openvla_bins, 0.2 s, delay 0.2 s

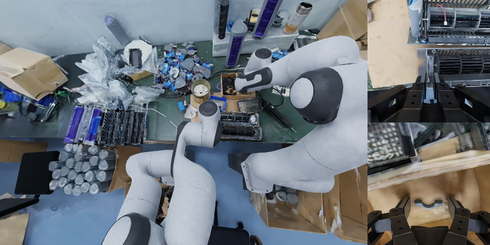R 404 -236 934, 14 23 96, -31 94 -18, 55. L 169 31 815, 24 26 94, 96 6 -26, 10. Camera 939, -17 -23 -96

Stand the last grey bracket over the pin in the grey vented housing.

128 128 128 128 128 129 163 128 128 128 128 128 128 31
